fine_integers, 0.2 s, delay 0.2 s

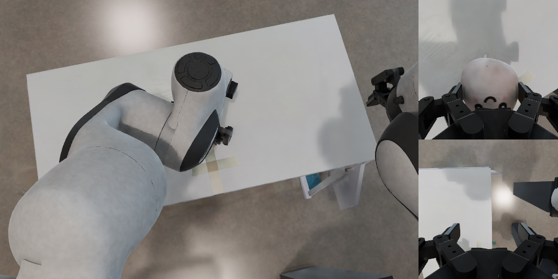R 334 -252 321, 2 2 -100, -100 2 -2, 85. L 457 32 90, 0 2 -100, -60 -80 -1, 74. Camera 201 65 1002, 25 -5 -97, -22 -98 0
33367,-25185,32059,-21835,22261,-9,8497,45734,3187,9026,-29650,9875,33,7436

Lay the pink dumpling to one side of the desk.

33366,-25185,32059,-21835,22261,-9,8497,45392,8447,11057,-26925,15899,89,3414
